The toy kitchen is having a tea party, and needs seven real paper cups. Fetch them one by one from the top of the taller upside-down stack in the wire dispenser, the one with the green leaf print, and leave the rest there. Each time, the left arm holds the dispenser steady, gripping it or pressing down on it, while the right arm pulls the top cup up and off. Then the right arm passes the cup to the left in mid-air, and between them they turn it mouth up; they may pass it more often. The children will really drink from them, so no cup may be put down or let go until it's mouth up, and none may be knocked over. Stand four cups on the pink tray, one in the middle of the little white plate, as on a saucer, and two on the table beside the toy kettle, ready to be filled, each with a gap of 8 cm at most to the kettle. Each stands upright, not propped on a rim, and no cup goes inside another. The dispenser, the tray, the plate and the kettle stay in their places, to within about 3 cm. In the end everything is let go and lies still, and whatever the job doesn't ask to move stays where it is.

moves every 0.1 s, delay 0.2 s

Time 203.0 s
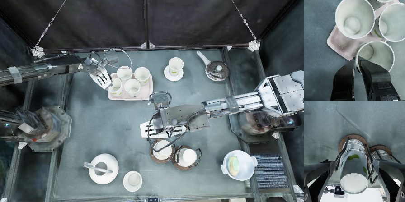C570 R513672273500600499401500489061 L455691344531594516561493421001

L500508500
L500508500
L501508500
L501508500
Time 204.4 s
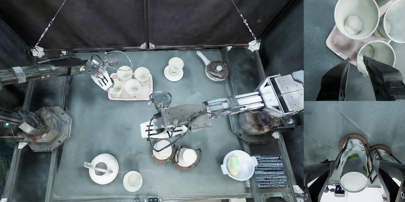C570 R513671273499600499401499489061 L455695344531594516561493421025

hold
L501492500
L500484500
R500501495 L503466498501501499500
R501503490 L506449498503501497500
R501504483 L518457475511511492500
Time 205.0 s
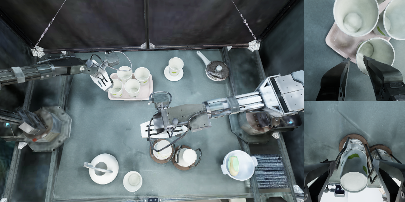C570 R514671272499600499401499489061 L454692343530594515560493420025

R501506479 L529471451518521488500
R501508481 L537489432520529484500
R501509484 L537501427519532482500
R501510488 L535508430514531479500
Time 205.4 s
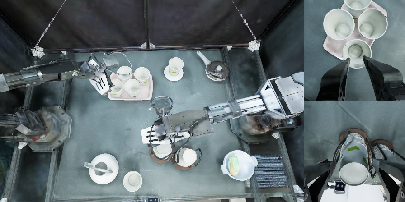C570 R514671266498600499401498489061 L462681330543587523544502410025

R501509492 L534511431511530478500
R500509496 L532512434506528478500
R500509498 L530514435503527480500
R500508500 L528514438499524482500
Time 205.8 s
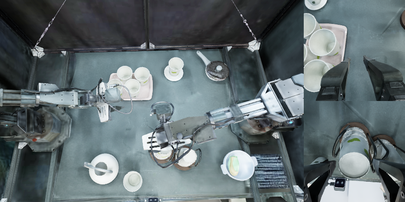C570 R515672263498600499401498489061 L477685305572568513507511401025

R500507500 L527513441496522483500
R500507500 L525513446493520485500
R500507500 L524513448491519487500
R500507500 L524512453491516489500
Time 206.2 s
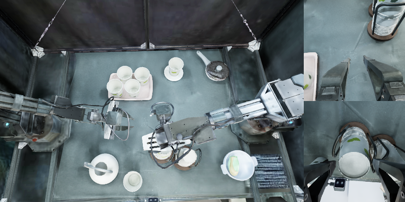C570 R515672263498600499401498489061 L486689288584554493486510401025

R500506499 L526510457490514489500
R501504499 L527510464492511491500
R501503500 L528511472493509494500
R501503500 L527511479495506496500
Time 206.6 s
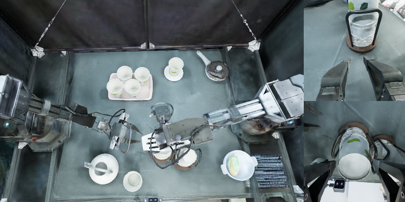C570 R514673263498600499401498489061 L496696274586542473469502405025

R501503500 L524513483496505497500
R501503500 L518513487497503497500
R501502500 L513514490498502498500
R501502500 L506511493498501498500
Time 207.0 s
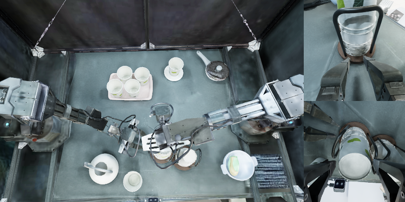C570 R514673263498600499401498489061 L502702270586540468465500406025

R501502500 L501509496
R501502500 L499505497
L497508499
L496507498
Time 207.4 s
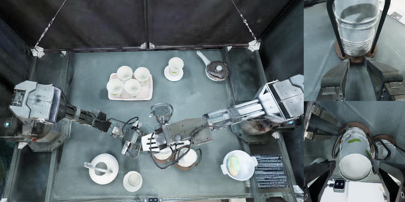C570 R514673263499600499401499489061 L504705269587537467465499406025

L496507498
L496506498
L496507498
L496507498
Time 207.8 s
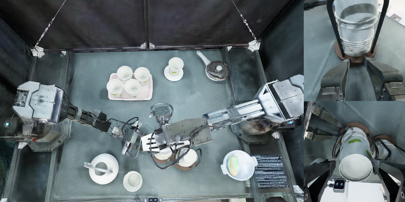C570 R514674263499600499401499489061 L504705269587535467465499406025

L496507498
L496506498
L496506498
R500500501500500500484 L496506498
R500500501500500500484 L496506498
R500500500500500500490 L496506498
R500500500500500500495 L496506498
L496506498
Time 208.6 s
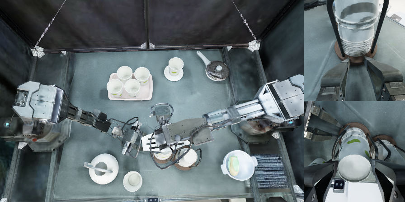C570 R515674263499600499401499489049 L504705269587535467465499406025

L496506498
R500500500500500500506 L496506498
L496506498
R500493500 L496506498
R500485500 L496506498
R499468500 L496506498
R498454500 L496506498
R498440503499501507500 L496506498
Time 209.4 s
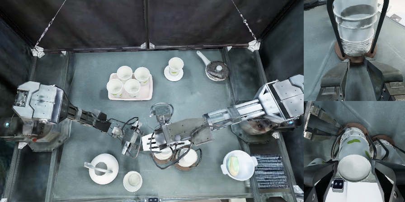C570 R515670263500600500401500489049 L504705269587535467465499406025

R499431506497502512500 L496506498
R499443516495503527500 L495499499
R498458524493504539500 L494493500501500501500
R497476530493504544500 L491478506499499498500
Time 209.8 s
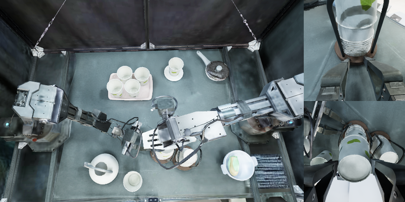C570 R515652263489599497401488490049 L504705269587536467465499406025

R497486531495504544500 L489462511497497495500
R498492529497503543500 L489442520494494490500
R498494527498503542500 L487433525493492487500
R498494526499503541500 L485429528494491485500
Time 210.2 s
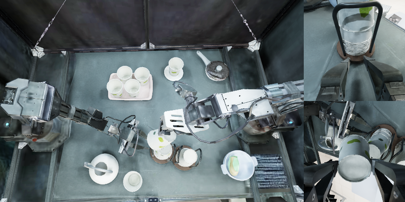C570 R513647273435576489424435499049 L500693274590531469468498405025

R498494525500503540500 L483429529495490484500
R498494524501503538500 L482429529496490484500
R499495523501504536500 L482430530496490484500
R500496521502504534500 L482432530496490484500
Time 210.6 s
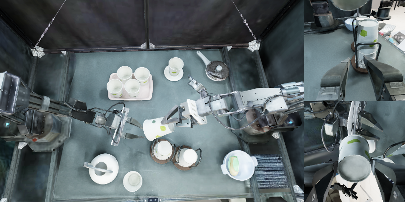C570 R512646280410543489457410504049 L494673282596515478478499403025

R500496519503504532500 L483435529497490485500
R500497517503504527500 L487440527498490486500
R500497516503504524500 L490444525498491487500
R500499514503504519500 L501455522498493489500
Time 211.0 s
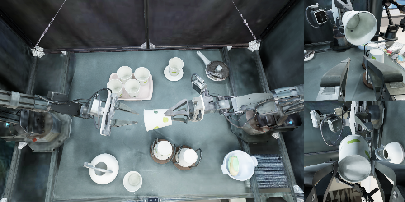C570 R512644286400502494498400506049 L488648293599494490490500400025

R500499512503504516500 L511460520498494490500
R499501510503503511500 L522476512499496493500
R499501509502503507500 L529489506499498496500
R499503508502503503500 L528498501
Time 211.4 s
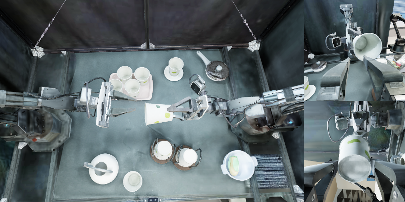C570 R511643288401485496515401505049 L490638299599485497496500400025

R499503507502502501500 L525498497
R499504506 L519497496
R499503506 L514496496
R499504505 L508495496
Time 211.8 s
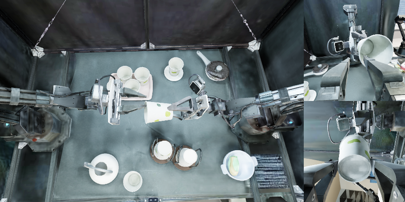C570 R511643289402482496518402504049 L498639300599485498498500400025

R499503504 L505495497
R499503504 L503494497
R499503504 L502494497
R499503504 L502495497
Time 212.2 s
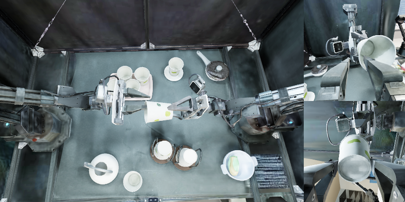C570 R511643289402482497518402504049 L500639300599485498498499400025

R499503504 L502495497
R499503504 L502495497
R499503504 L502495497
R499502504 L502494497
R499501504 L501496497
R500500503 L501497498
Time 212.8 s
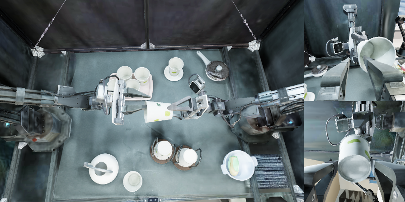C570 R511643289402482497518402504049 L500639300599484498497499400025

L501497499
L501497499
L501498498
L501498498
L501498498
L501498499
L500497499
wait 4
L500499499500500500474
L500499499500500500474
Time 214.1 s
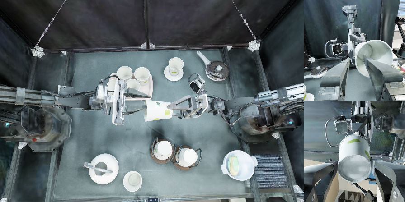C570 R511643290402482498518402503049 L500638300599484497497499400019

L500499500500500500487
hold
hold
hold
